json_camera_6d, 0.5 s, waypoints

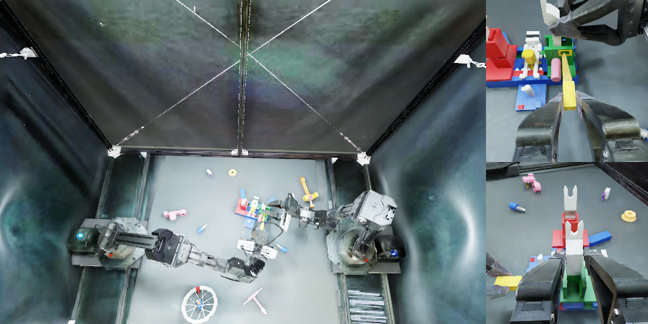R 91 190 1209, -93 -14 34, 28 -86 42, 16. L 73 282 1202, 22 -53 82, 96 26 -9, 12. Camera 1269, 3 -43 -90
{"right": {"position": [0.091, 0.190, 1.209], "rotation": [-0.232, -0.483, -0.845, 0.285, -0.864, 0.415], "gripper": 0.016}, "left": {"position": [0.073, 0.282, 1.202], "rotation": [0.165, -0.809, -0.565, 0.961, 0.261, -0.094], "gripper": 0.012}}

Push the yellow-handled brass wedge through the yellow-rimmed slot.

{"right": {"position": [0.091, 0.190, 1.209], "rotation": [-0.232, -0.482, -0.845, 0.285, -0.864, 0.415], "gripper": 0.000}, "left": {"position": [0.074, 0.280, 1.204], "rotation": [0.169, -0.806, -0.567, 0.959, 0.267, -0.094], "gripper": 0.000}}
